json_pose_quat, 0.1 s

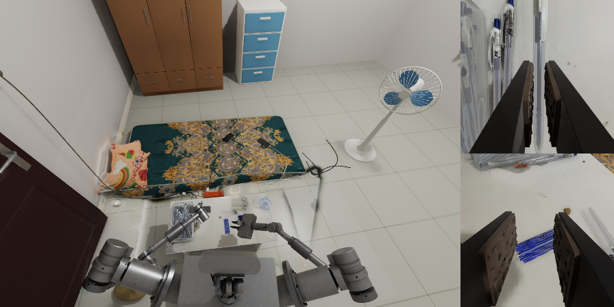R 364 -21 133, 24 75 -62, 95 -30 1, 24. L 477 219 66, 31 6 -95, 10 -100 -3, 7. Camera -87 4 1498, 62 1 -79, 3 -100 1
{"right": {"position": [0.364, -0.021, 0.133], "rotation": [0.256, -0.724, -0.534, -0.352], "gripper": 0.024}, "left": {"position": [0.477, 0.219, 0.066], "rotation": [0.021, -0.986, -0.045, -0.157], "gripper": 0.007}}

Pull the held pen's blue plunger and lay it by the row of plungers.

{"right": {"position": [0.367, -0.024, 0.130], "rotation": [0.252, -0.725, -0.536, -0.351]}, "left": {"position": [0.460, 0.185, 0.097], "rotation": [0.037, -0.984, 0.010, -0.172], "gripper": 0.004}}
